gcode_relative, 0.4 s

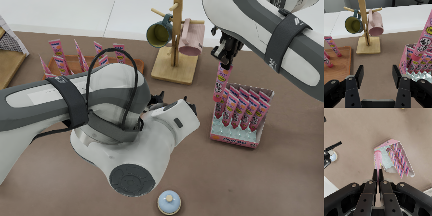R 508 -90 333, 1 0 -100, 82 -57 1, 5. L 456 32 243, 86 -12 -50, -15 -99 -3, 57. Camera 2 2 851, 57 7 -82, 12 -99 -1

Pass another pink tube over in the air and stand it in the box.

T1 G91 G1 X5.2 Y-17.2 Z-24.0 A0.4 B-0.5 C-2.8 S0.3
T2 G91 G1 X22.8 Y35.4 Z-21.2 A-0.2 B0.1 C4.0 S57.8
